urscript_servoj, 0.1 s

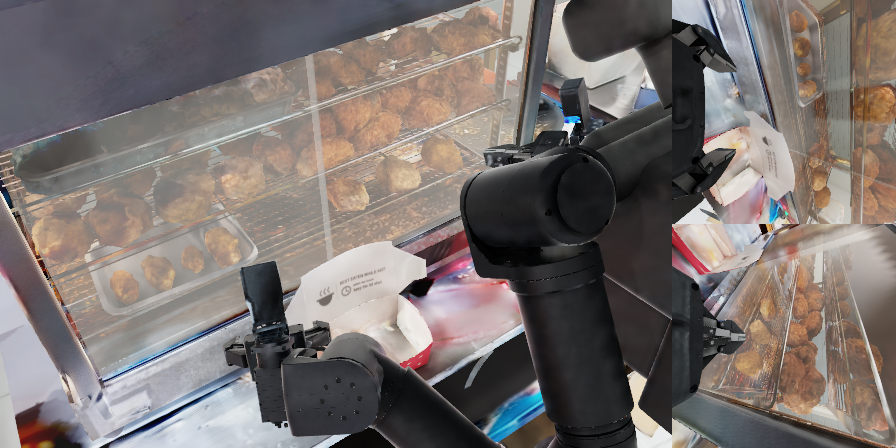R joints 17 -37 26 -161 -34 46 -30, 325 -42 258, 84 48 -26, 50 -87 0, 0. L joints 35 7 53 -141 -2 46 -73, 257 432 168, 76 -31 -58, -36 -93 2, 107. Camera -325 627 851, 69 -37 -62, -52 -85 -7
servoj([0.3027, -0.6448, 0.4477, -2.8027, -0.6017, 0.7997, -0.5161]) # right
rq_move(255) # right
servoj([0.6032, 0.1145, 0.9329, -2.4598, -0.0341, 0.8029, -1.2727]) # left
rq_move(0) # left

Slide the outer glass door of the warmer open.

servoj([0.2707, -0.6286, 0.4403, -2.7821, -0.6157, 0.8119, -0.5088]) # right
